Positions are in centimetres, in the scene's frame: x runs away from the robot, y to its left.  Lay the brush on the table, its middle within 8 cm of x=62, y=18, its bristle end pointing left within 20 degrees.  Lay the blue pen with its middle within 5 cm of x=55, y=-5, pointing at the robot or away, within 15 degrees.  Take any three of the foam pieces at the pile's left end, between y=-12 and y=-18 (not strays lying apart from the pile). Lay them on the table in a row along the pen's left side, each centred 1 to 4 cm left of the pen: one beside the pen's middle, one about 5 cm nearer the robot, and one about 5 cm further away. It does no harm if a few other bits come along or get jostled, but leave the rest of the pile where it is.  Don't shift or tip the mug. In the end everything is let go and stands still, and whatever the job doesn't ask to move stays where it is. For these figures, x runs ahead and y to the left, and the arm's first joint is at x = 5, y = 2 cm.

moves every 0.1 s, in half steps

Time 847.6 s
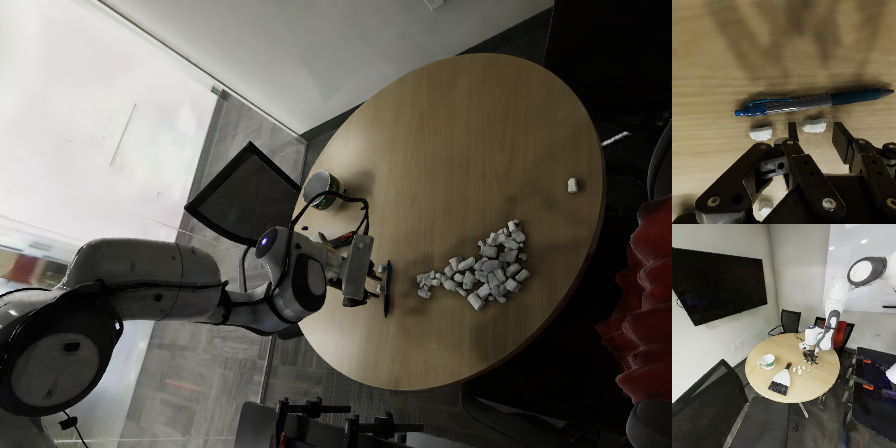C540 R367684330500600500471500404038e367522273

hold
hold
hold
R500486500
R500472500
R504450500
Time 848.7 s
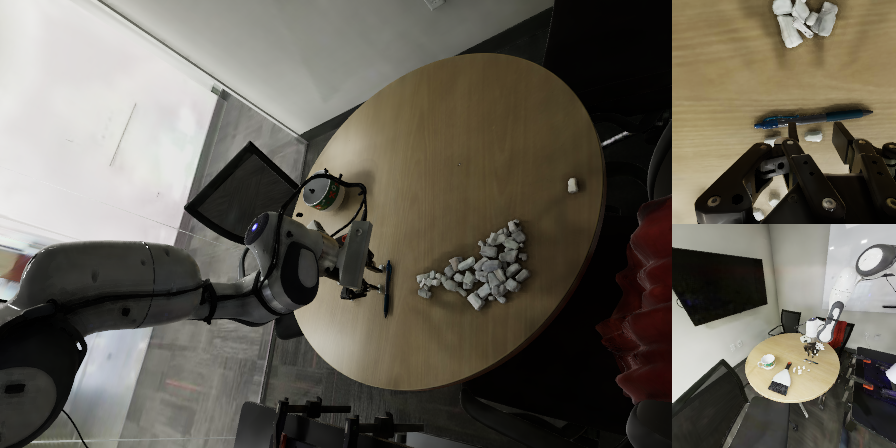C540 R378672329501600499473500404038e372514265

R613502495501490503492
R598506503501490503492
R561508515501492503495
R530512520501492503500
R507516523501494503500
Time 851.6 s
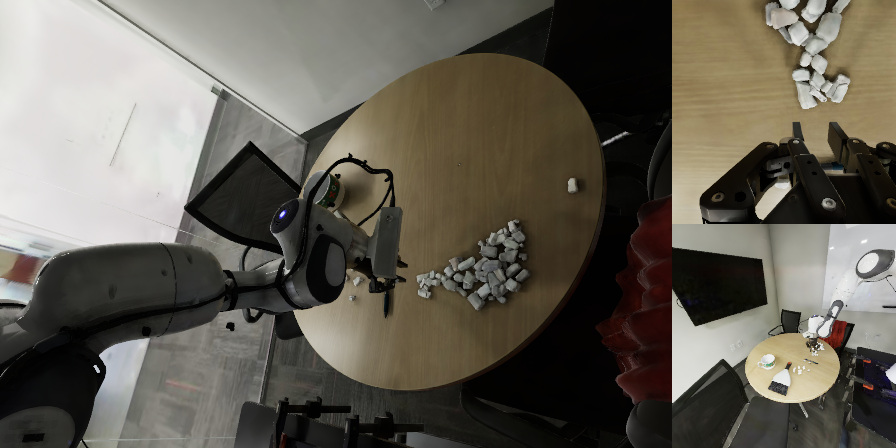C540 R394672330499600500479500402030e380517262

hold
hold
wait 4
R501514503
R501528503501496498500
R503546503500494500500
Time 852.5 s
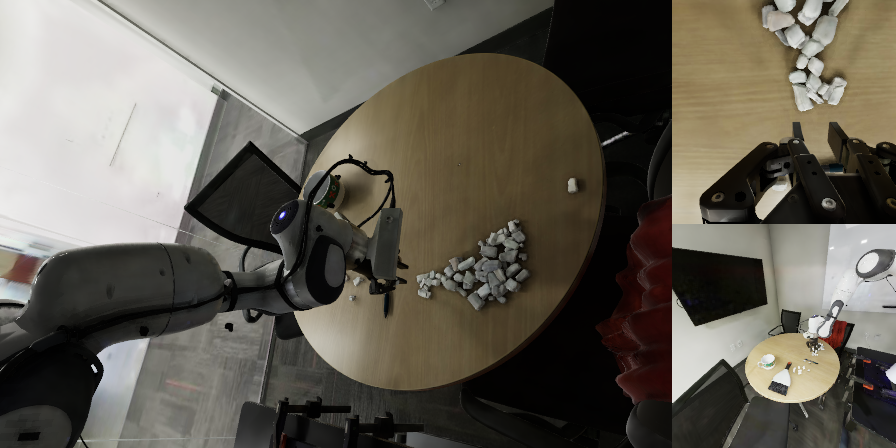C540 R394673329500600499479499402030e380516262

R501562507502492501500
R501568512504492502500
R505570518504492500500
R507558523507492499500
R508548526507494499500
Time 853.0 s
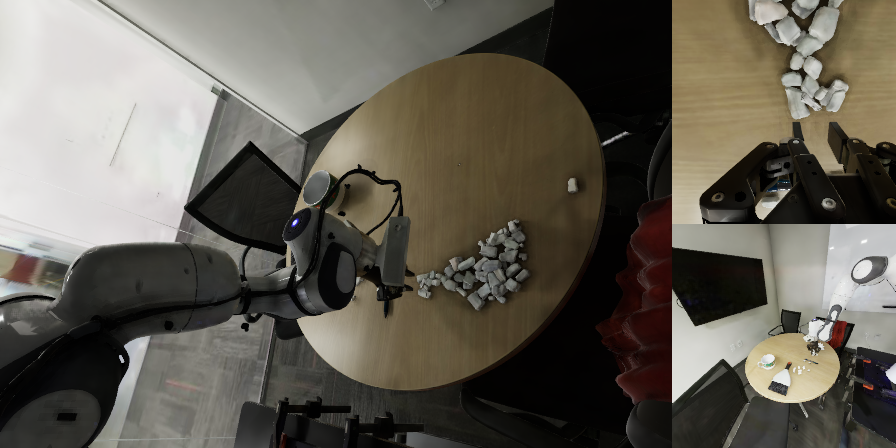C540 R393680327500600497480497402030e380521265

R508534526507494499500
R507526523507494499500
R511522520507494499500
R514520517504494500500
R517522516504496500500
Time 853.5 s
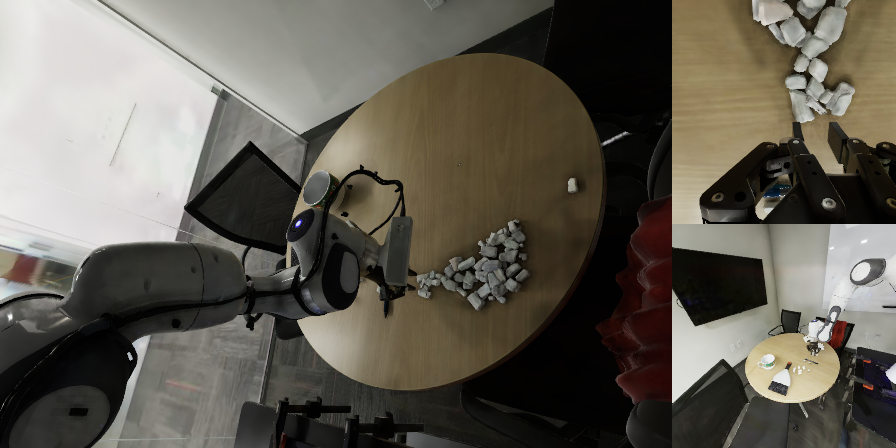C540 R394682327500600498481498402030e381523266

R517522516504496500500
R515522516504494500500
R511522514504494500500
R509522513504494500500
R507522514504494500500
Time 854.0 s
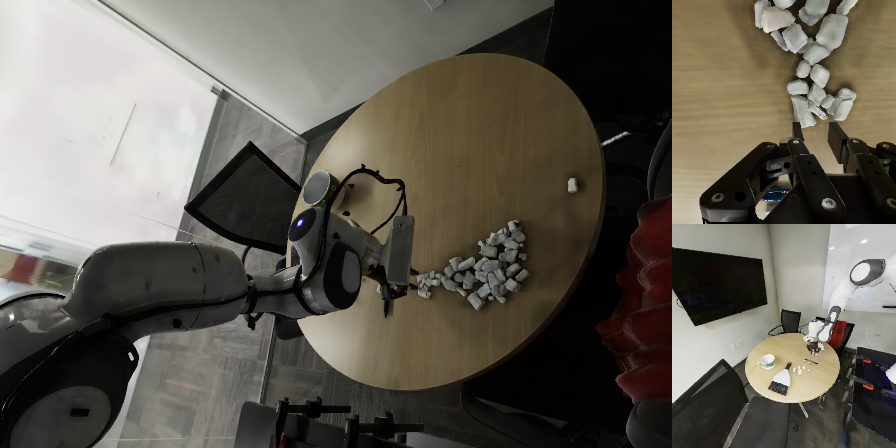C540 R395682327501600498481498402030e381523266

R507520514504494500500
R505518513505496503500
R504514511504498502470
R503508508504500502470
R500502504502500501474
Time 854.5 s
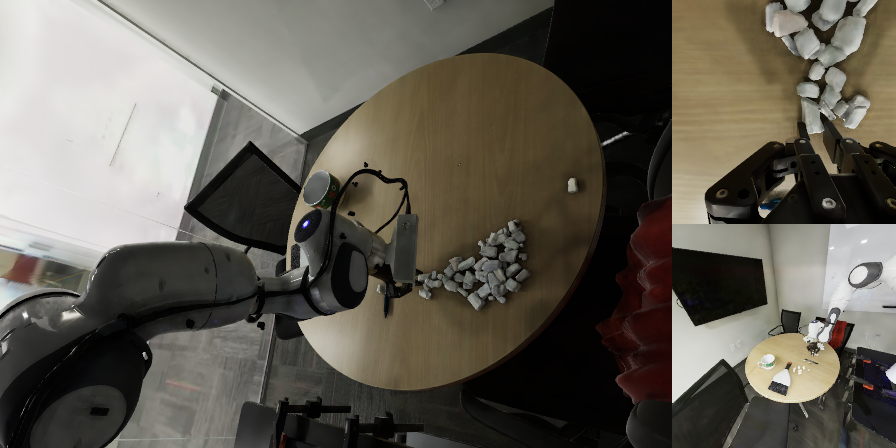C540 R396684329501600499483500401020e382526266

R495500502501500503479
R493500501501500503479
R493500501501500503479
R490490502
R487480500
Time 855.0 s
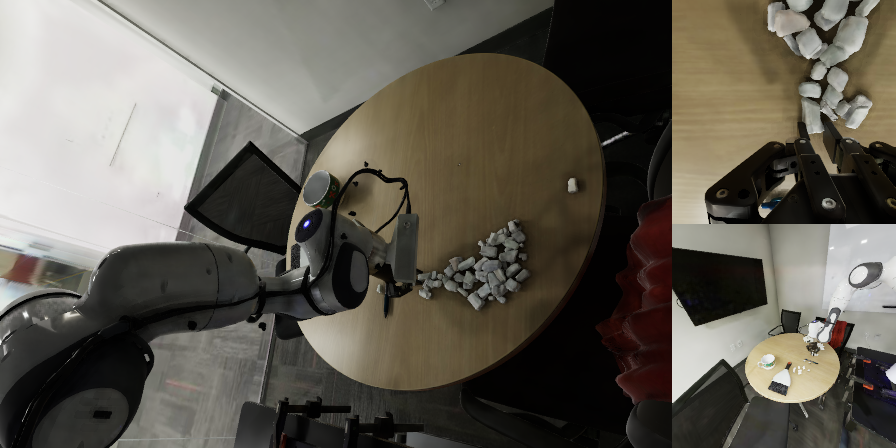C540 R396684329500600500483500401020e383526266

R478462501
R471442500
R469434497
R465430490
R472442480495504497490
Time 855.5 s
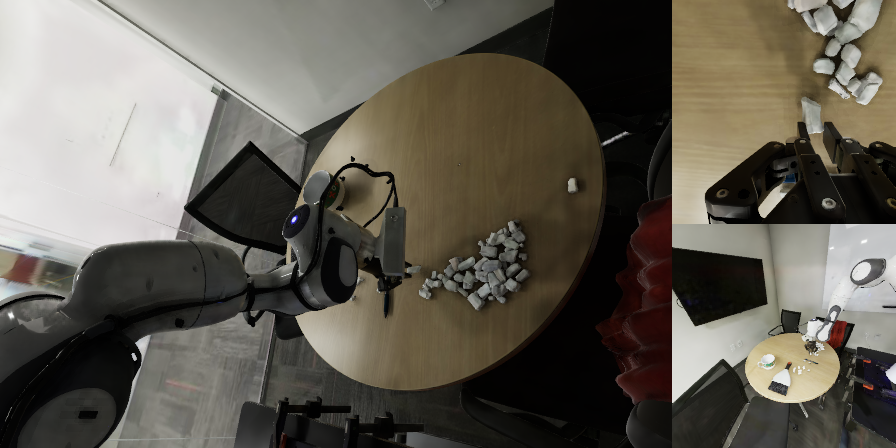C540 R392679333499600503485503401020e381523265

R481456474494506499490
R487468470492506498490
R491474472492506498490
R492476474492506498490
R494476475492506498490
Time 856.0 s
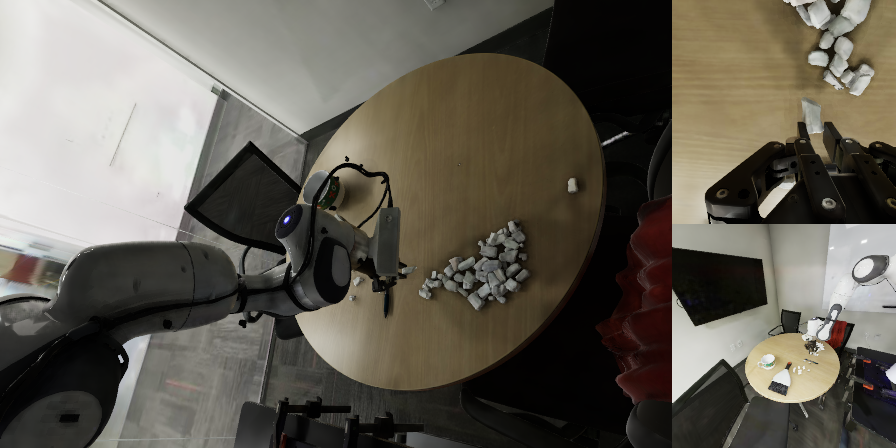C540 R391677332499600502485502401020e380520264

R494478480494504499490
R493482486
R494488493
R496496498
hold
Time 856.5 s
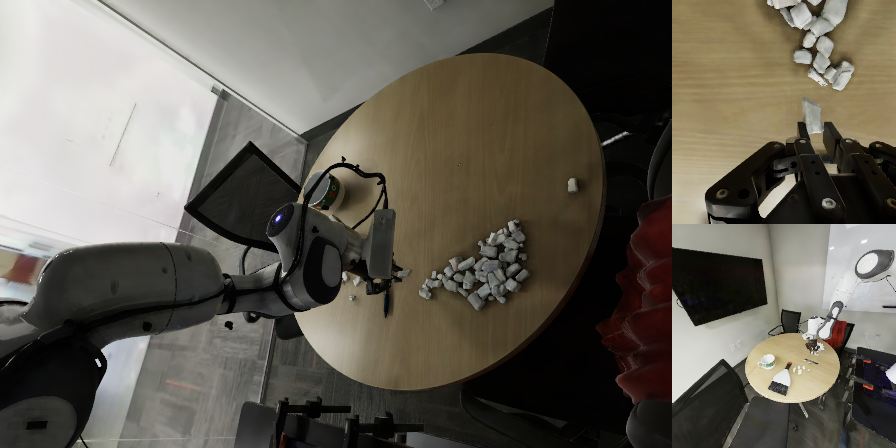C540 R390674330500600500483500401020e379517263

R501506503
R501506503
R503506503
R503506503
R503506503
R503506503
R503506503
R503506503
R503506503
R503504503
R504502506
R504502506
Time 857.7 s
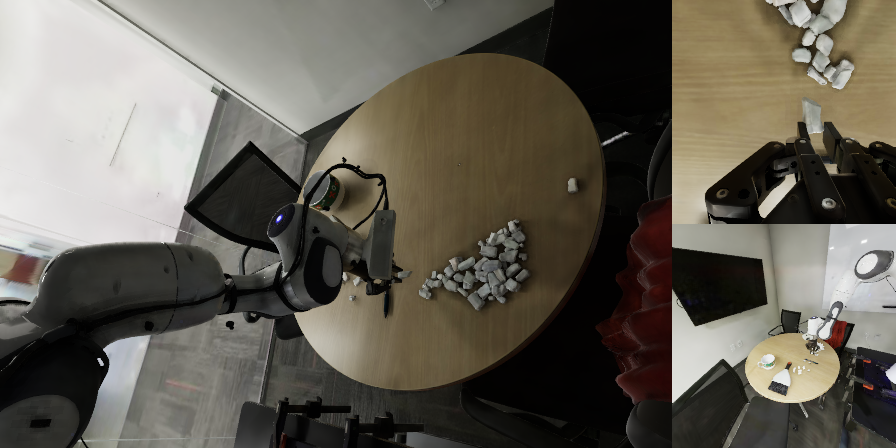C540 R389674330500600500483499401020e379517263

R503502503
R502500501
R502500501
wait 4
R484500491500494500490
R468500483500488500490
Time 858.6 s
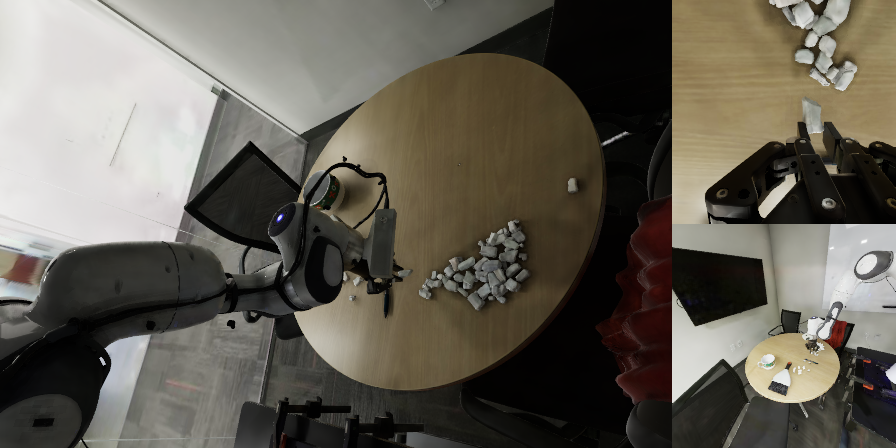C540 R389674330500600500484500401020e379517263

R444500470500480500490
R421498457501472498490
R412494451501468498490
R411488446502468496490
R414484443502466496490
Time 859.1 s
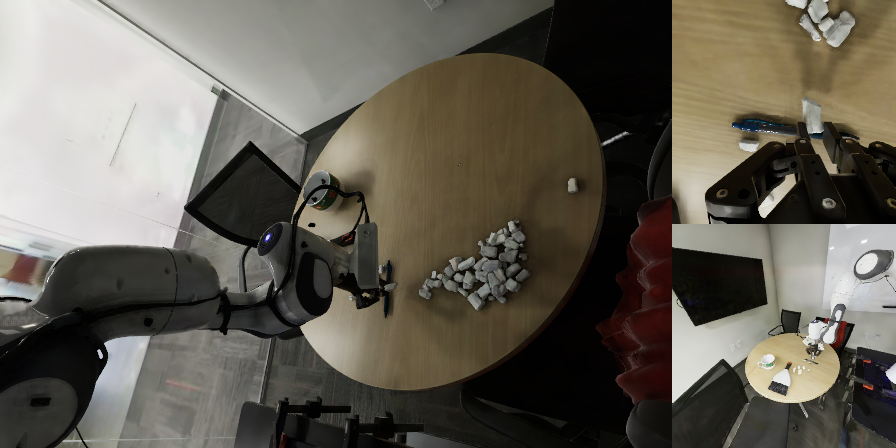C540 R376677324499600499501499400020e375517265

R420480444502468496490
R443478456502478496490
R454488461502482496490
R464496468503486497490
R466504469503488497490
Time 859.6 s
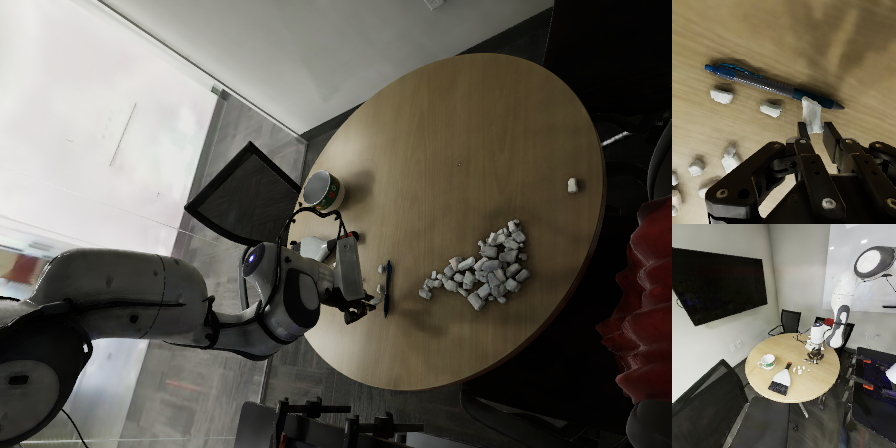C540 R366678318499600499516499401020e369515267

R468506474503490499490
R476510480503494499490
R482514487
R487516490
R488518492
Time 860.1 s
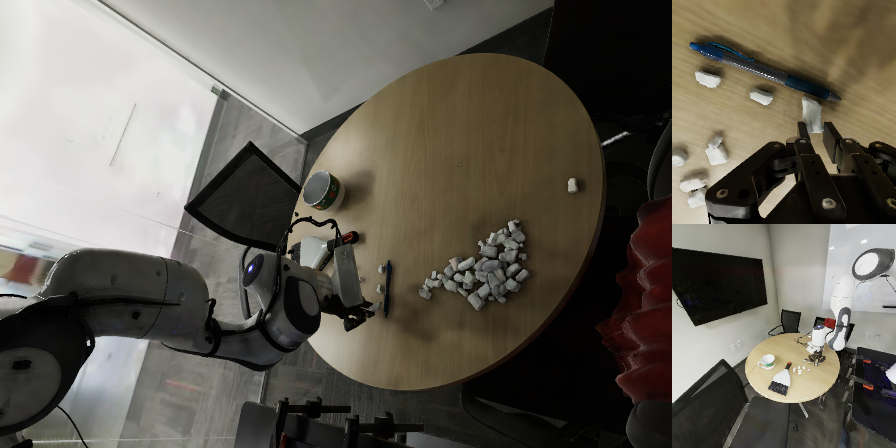C540 R363681316500600499519499402020e366516270

R489516495
R492514498
R493514501
R494510504
R494506504
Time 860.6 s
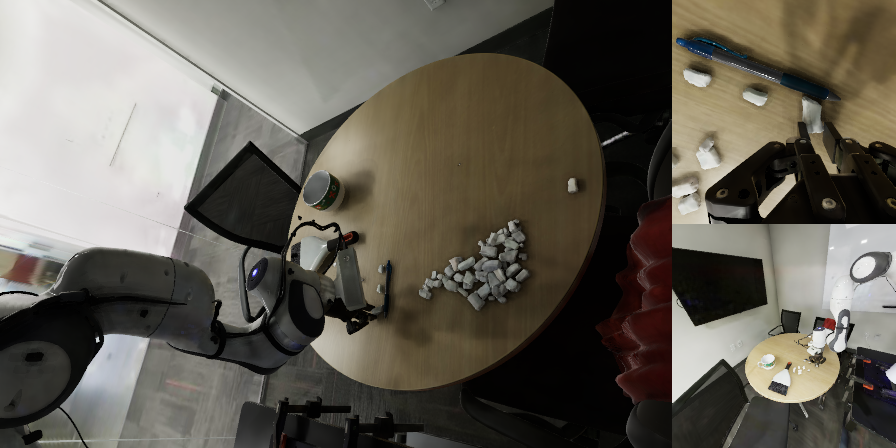C540 R362684315500600499519499402020e366518271

R494502504
R494500504
R494500504
R497500503
R499500502500500500518
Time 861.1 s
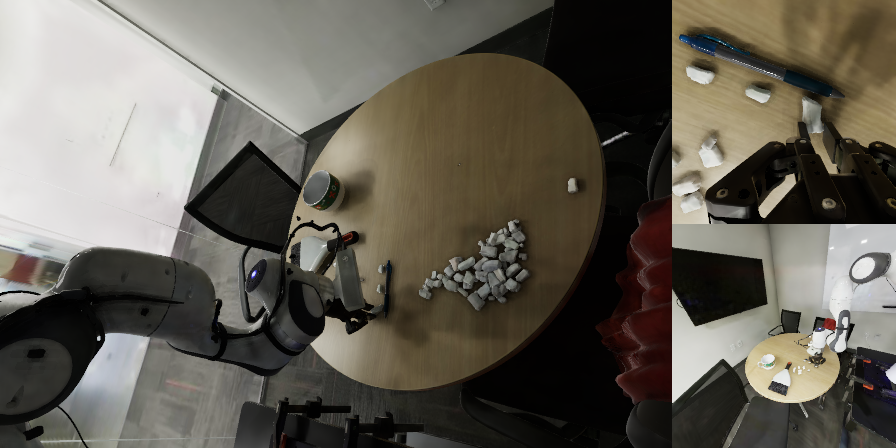C540 R362684315500600500519500402020e365518272

R500500500500500500518
R501500498500500500518
R501500498500500500510
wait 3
R500486500
R500472500
R500438500
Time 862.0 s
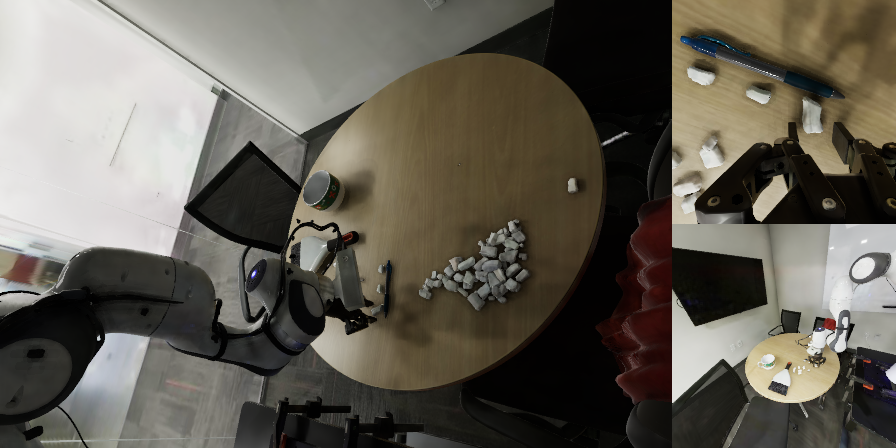C540 R362683316500600501519501402038e365517271

R498404499
R500370491
R503348479
R506346472494498499500
R505352465492496498500
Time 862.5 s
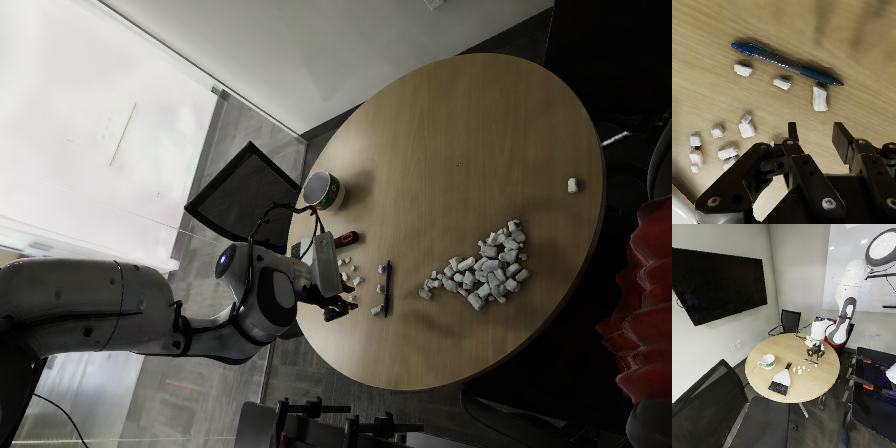C540 R361664320499600504518504402038e367505260

R503386460492496498500
R501418459492496498500
R499452460492496498500
R497472463491498500500
R496484470491498500500
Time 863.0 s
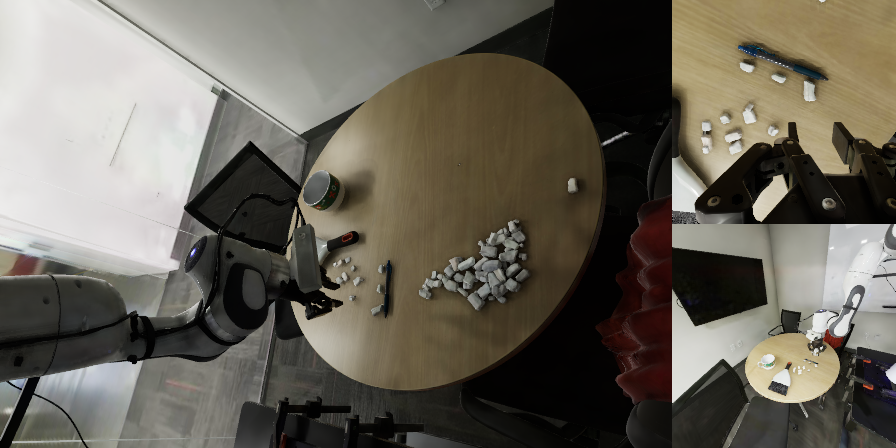C540 R362653318500600503518503402038e365496250

R499486473493498501500
R500486476494498499500
R500486476494498499500
R500486480
R500488487
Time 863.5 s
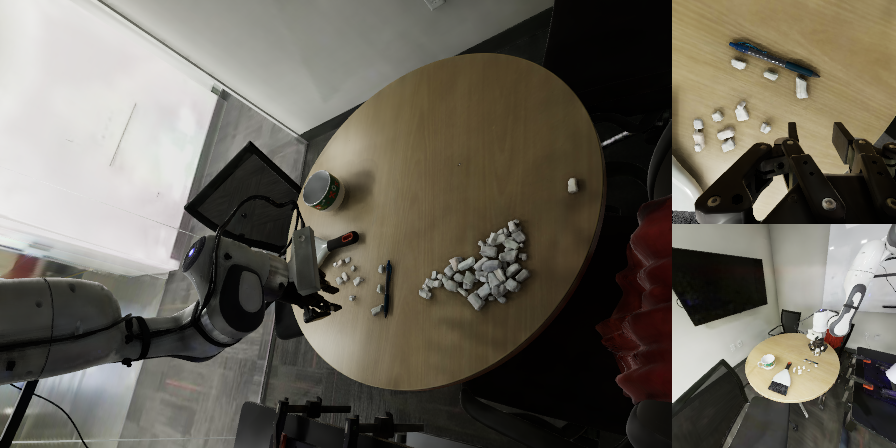C540 R362652316500600500519500402038e365495249

R501492494
R501496498
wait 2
R499504502
R499504502
R499504502
R499504502
R499504502
R499504502
R499504502
R499504502
R499504502
R499504502
R501502503
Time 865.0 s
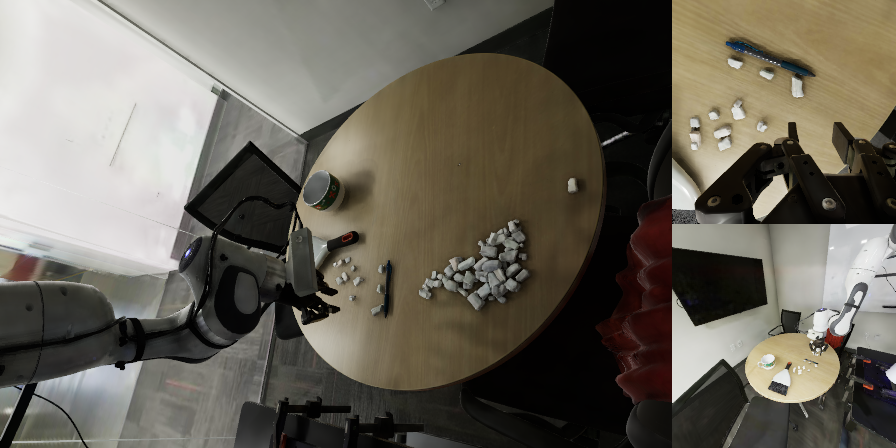C540 R362651315500600500519500402038e364494248

R500502504
R502500505
R502500505
R502500505
R502500505
R502500505
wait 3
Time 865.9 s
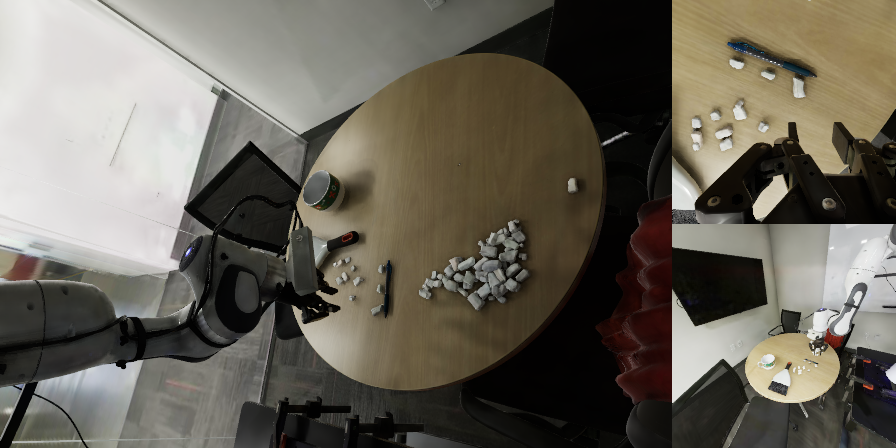C540 R362651315500600500519500402038e364494248

hold
hold
hold
hold
hold
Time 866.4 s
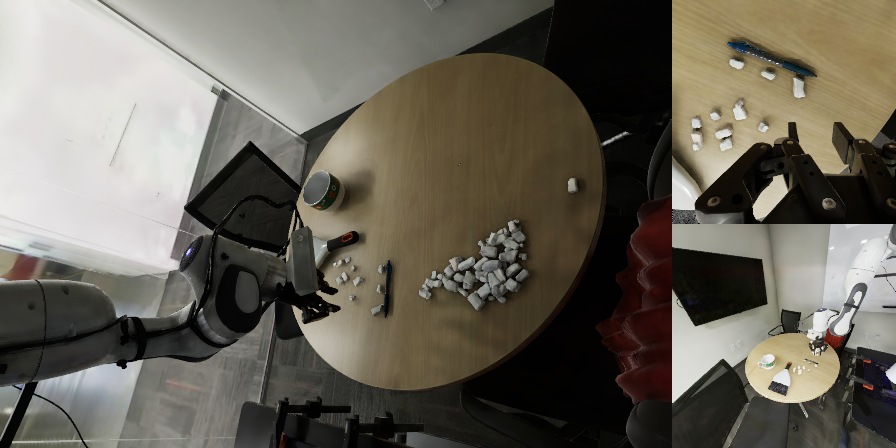C540 R362651315500600500519500402038e364494248

done
